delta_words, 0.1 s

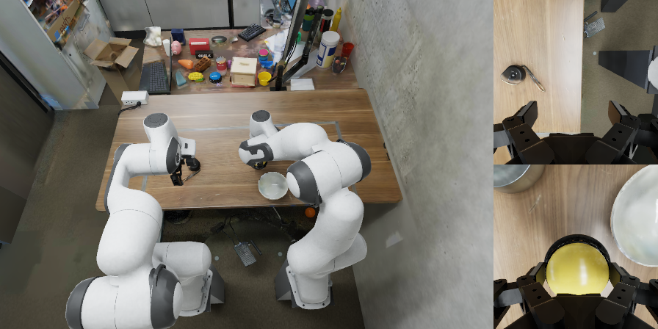R 45 1143 673, 1 100 0, 4 0 -100, 75. L -268 953 500, 1 100 -1, 5 -1 -100, 85. Camera 1250, -1 87 49, 100 1 0

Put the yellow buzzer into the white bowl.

R right 26 up 15 near 46 tipaway 0 close 40
